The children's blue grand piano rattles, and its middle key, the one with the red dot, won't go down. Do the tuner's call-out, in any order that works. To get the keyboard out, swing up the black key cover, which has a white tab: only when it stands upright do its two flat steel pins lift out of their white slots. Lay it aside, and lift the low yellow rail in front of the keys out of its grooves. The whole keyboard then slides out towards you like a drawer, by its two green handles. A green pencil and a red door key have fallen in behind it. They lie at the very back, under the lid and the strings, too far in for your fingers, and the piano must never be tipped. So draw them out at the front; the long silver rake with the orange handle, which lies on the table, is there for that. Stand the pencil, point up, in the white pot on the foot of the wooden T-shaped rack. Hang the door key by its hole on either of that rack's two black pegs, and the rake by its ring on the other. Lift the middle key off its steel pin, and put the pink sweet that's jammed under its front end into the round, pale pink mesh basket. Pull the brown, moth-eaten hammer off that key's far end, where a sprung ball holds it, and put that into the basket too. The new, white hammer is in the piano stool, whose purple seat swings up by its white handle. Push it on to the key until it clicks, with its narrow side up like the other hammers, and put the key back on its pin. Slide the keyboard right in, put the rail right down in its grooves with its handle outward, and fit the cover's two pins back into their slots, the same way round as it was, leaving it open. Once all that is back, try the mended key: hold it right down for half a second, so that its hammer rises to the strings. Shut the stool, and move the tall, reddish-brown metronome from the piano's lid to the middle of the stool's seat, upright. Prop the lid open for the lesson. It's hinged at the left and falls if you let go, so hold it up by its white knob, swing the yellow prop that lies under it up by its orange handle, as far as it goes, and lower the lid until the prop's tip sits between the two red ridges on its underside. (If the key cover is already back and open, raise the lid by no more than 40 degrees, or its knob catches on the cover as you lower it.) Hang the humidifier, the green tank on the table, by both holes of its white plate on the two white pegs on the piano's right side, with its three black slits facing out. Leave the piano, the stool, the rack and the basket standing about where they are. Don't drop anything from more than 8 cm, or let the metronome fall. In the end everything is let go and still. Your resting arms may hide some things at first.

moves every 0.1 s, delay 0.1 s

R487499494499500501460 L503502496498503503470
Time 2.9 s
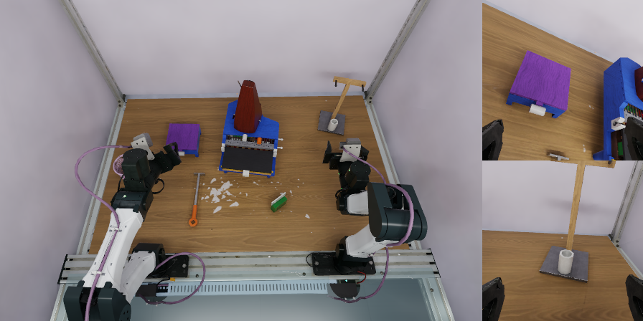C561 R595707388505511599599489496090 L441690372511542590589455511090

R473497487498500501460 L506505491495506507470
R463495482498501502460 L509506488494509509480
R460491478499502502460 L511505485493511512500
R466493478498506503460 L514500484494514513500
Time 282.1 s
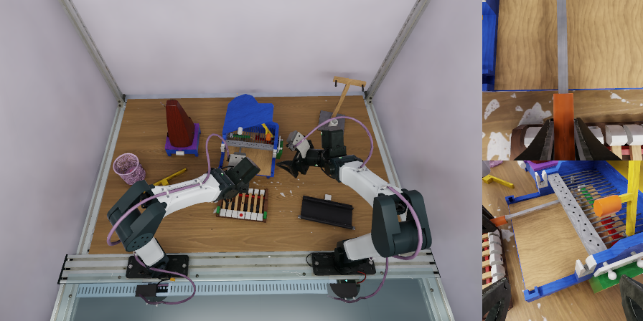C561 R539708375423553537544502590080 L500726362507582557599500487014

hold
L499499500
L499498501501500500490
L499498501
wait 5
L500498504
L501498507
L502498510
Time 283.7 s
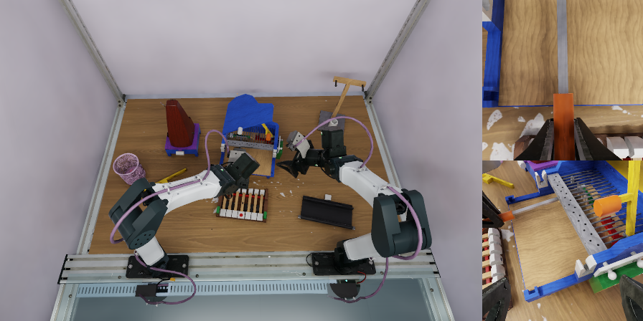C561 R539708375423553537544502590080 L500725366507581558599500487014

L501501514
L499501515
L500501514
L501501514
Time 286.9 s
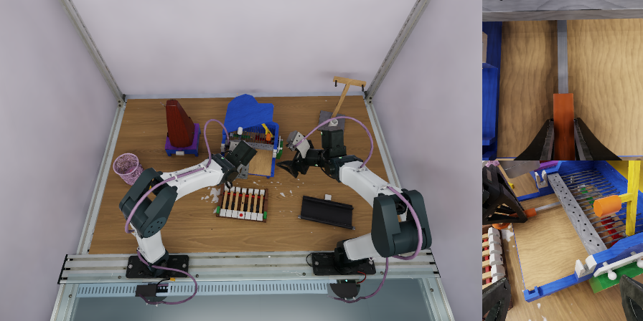C561 R539708375423553537544502590080 L499728375507583555599500487014

L493498472
L493500472
L492500473
L491500474
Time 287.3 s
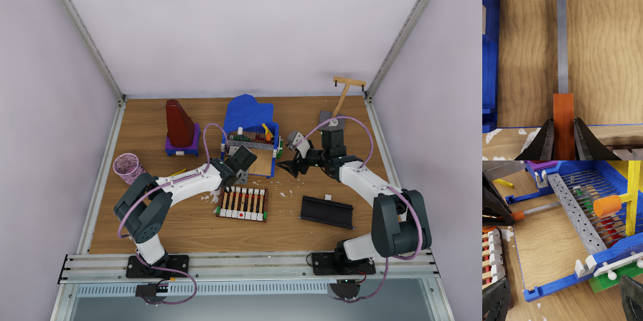C561 R539708375423553537544502590080 L499727370508584554599500486014

L490500475
L489500475501497501490
L489500476501497502490
L488500476501497502490
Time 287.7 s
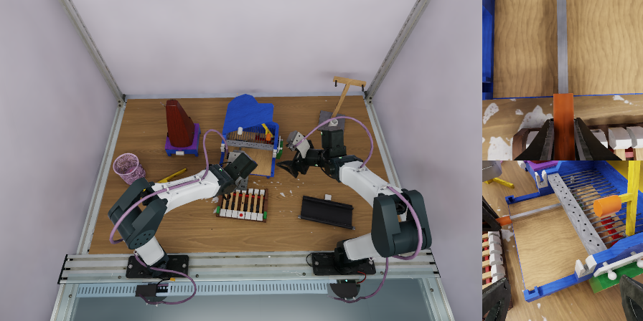C561 R539708375423553537544502590080 L499727364509584553599498485014

L487501476502498502490
L486501476502498502490
L486501476502498502490
L488501477502497502490
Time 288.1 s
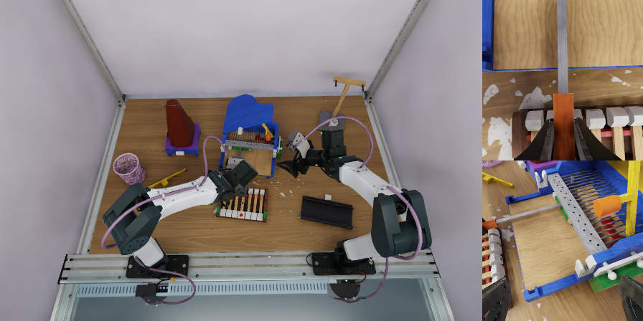C561 R539708375423553537544502590080 L499727358509584553599499485014

L488502477502497502490
L487502477502497502490
L485502477502497502490
L485502478502497502490
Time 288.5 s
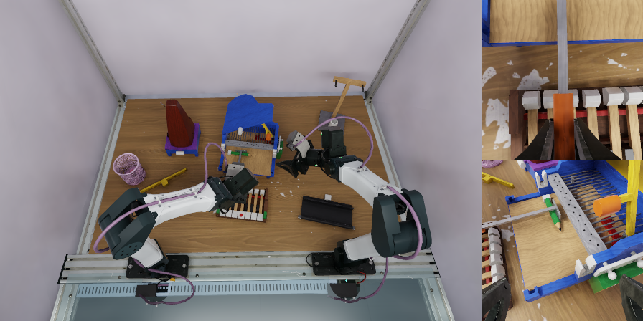C561 R539708375423553537544502590080 L499727352509584553599498485014

L485502478502497502490
L486503484502497503490
L486503485502497503490
L486503486502497503490
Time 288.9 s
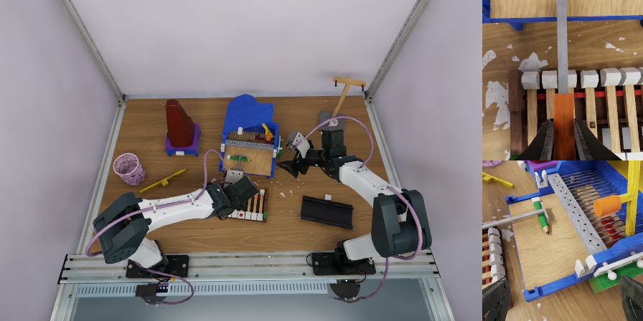C561 R539708375423553537544502590080 L498727346510584553599498485014

L486503485502498503490
L486502488502498503490
L487502489502498502490
L487503489503498503490
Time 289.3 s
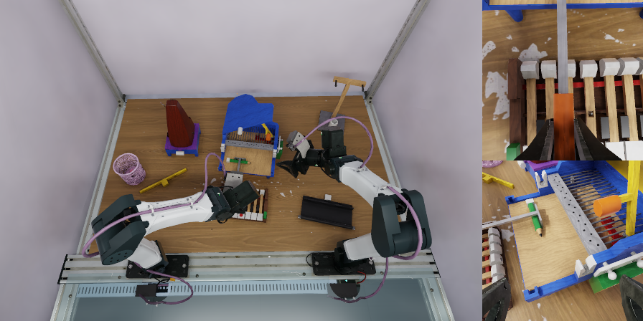C561 R539708375423553537544502590080 L498727344509585553599498486014

L488503487503498503490
L488503487503498503490
L487502491502498503490
L486502494502497503490
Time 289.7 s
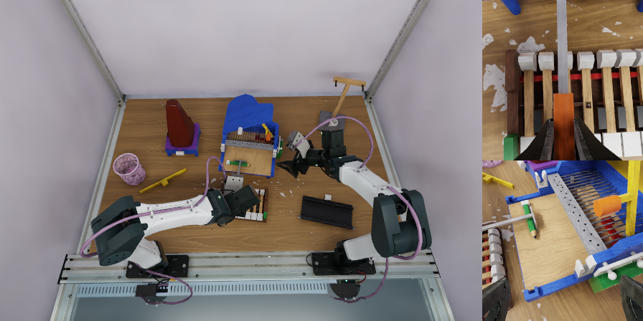C561 R539708375423553537544502590080 L498727341510584553599498486014

L486502496503498503490
L487503497503498503490
L488502497503498503490
L488502497503498503490
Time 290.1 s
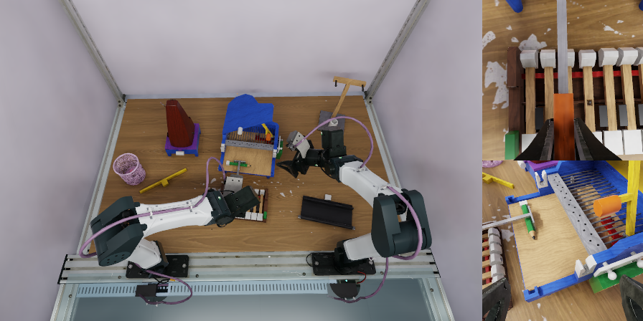C561 R539708375423553537544502590080 L498727341509585553599498486014

L490502497502499502490
L493501499
L496501500
hold
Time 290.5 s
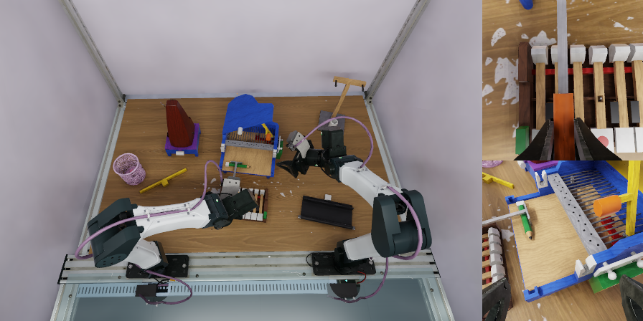C561 R539708375423553537544502590080 L495727340507584554599500487014

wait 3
L501498505501500500490
L502495509
L503487511
L504480512
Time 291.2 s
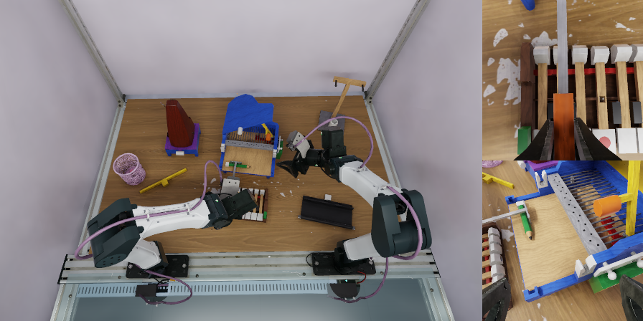C561 R539708375423553537544502590080 L495727340506583555599501488014

L519479511
L534480509
L545487505
L545496502
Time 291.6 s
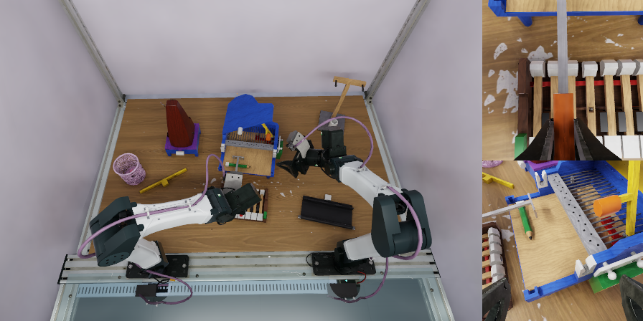C561 R539708375423553537544502590080 L497723342506583556599500488014

L534499499
L528497501
L525496502
L525496502
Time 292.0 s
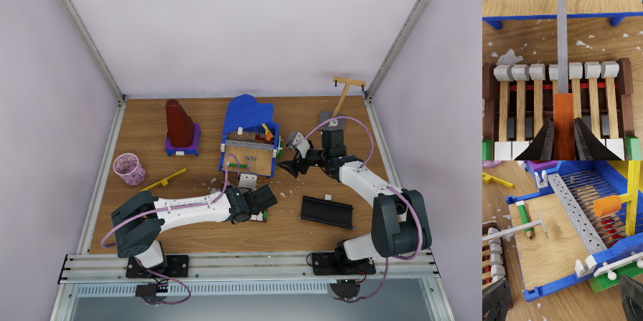C561 R539708375423553537544502590080 L509723342506583555599501487014

L524497502
L520497502
L515496502
L512499503
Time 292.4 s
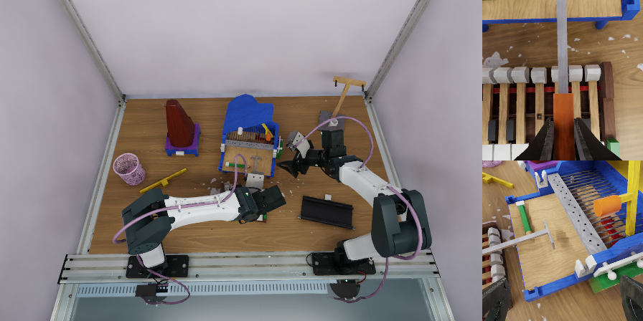C561 R539708375423553537544502590080 L514723342506583555599501487014

L510502503
L510505504
L511507505
L512505505
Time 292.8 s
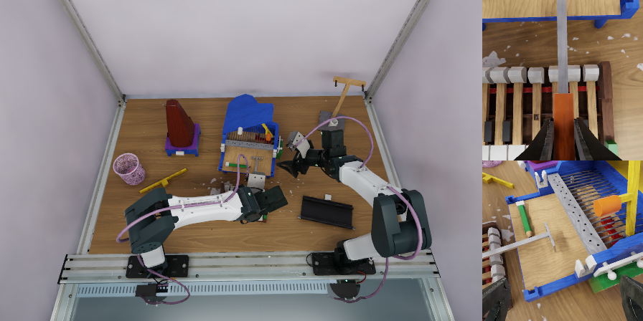C561 R539708375423553537544502590080 L514724342505584555599502487014

L512502505501500497490
L512500505502500497490
L511498505502500497490
L510499504501500497490
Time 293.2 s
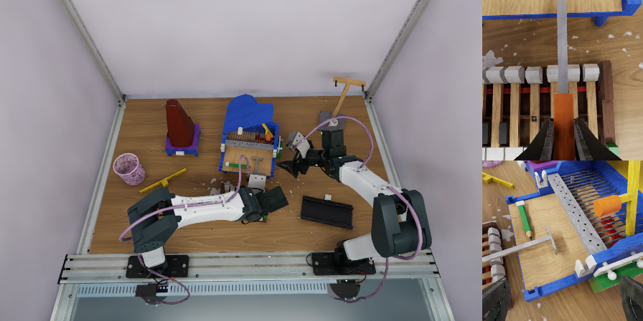C561 R539708375423553537544502590080 L515725343505584555599503487014

L509499504
L509499503
L508498503
L506497502
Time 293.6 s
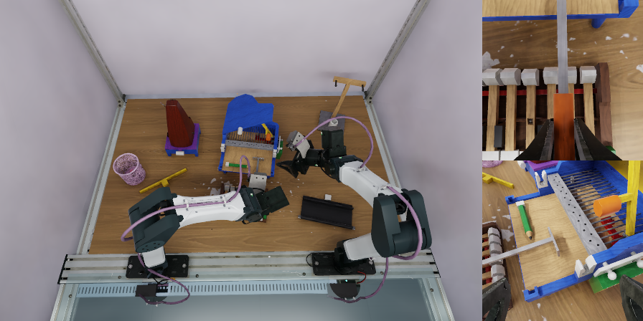C561 R539708375423553537544502590080 L516726343505583555599502488014

L504496502
L502498501
hold
hold
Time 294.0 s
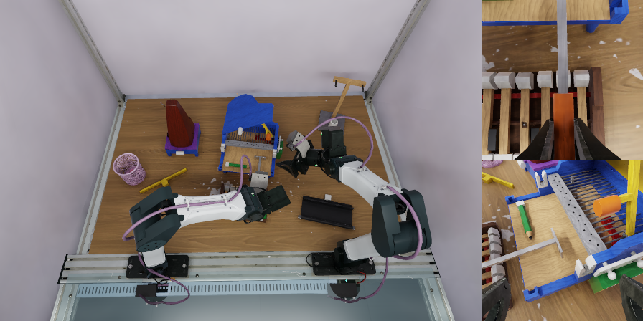C561 R539708375423553537544502590080 L517725344507583556599500488014

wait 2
L499503503
L499505507
L500505513
L501506518501501501490
L501506521
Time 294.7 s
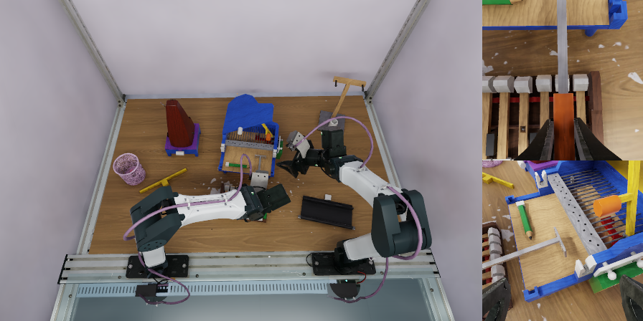C561 R539708375423553537544502590080 L518726346507582556599500488014

L504503521
L505501521501502499490
L506500520
L505501514
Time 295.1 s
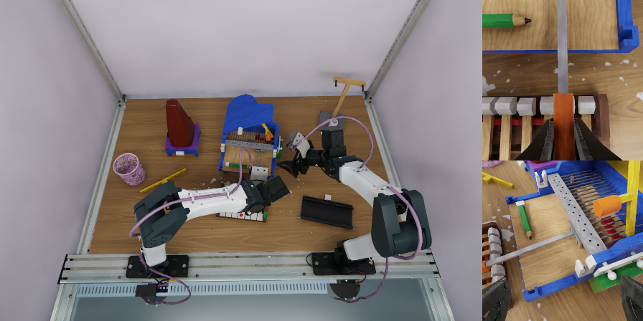C561 R539708375423553537544502590080 L517726351506582557599501489014

L505501511
L505500509499502500490
L504500508
L504500509499502499490
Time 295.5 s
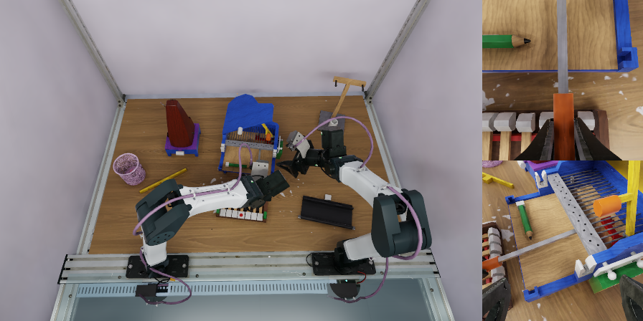C561 R539708375423553537544502590080 L518726356506581559599501488014

L502500509
L503499510500502499490
L503499507
L504500505
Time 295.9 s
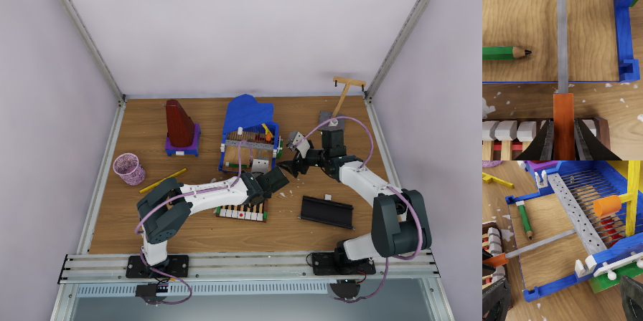C561 R539708375423553537544502590080 L518726358506581559599501488014

L504500503
L504500502
L504500502
L503500502
L503500502
